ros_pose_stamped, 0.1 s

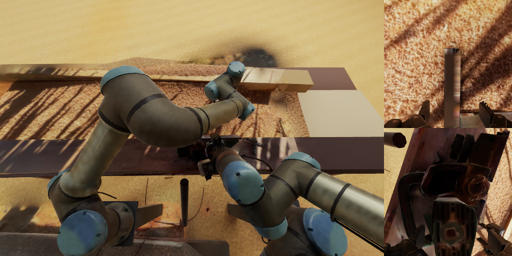R 269 -69 238, 51 2 -86, 81 33 49, 87. L 593 -158 40, 0 0 -100, -33 94 0, 72. Camera 87 37 834, 42 -1 -91, -1 -100 1
right_pose: {position: {x: 0.2689, y: -0.0690, z: 0.2382}, orientation: {x: 0.557, y: 0.787, z: 0.161, w: 0.212}}
right_gripper: {position: 0.0872}
left_pose: {position: {x: 0.5927, y: -0.1582, z: 0.0397}, orientation: {x: 0.168, y: -0.986, z: -0.002, w: 0.000}}
left_gripper: {position: 0.0725}

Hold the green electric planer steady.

right_pose: {position: {x: 0.2752, y: -0.0698, z: 0.2261}, orientation: {x: 0.557, y: 0.787, z: 0.160, w: 0.211}}
left_pose: {position: {x: 0.5794, y: -0.1385, z: 0.0968}, orientation: {x: 0.153, y: -0.988, z: 0.012, w: -0.006}}
left_gripper: {position: 0.0716}
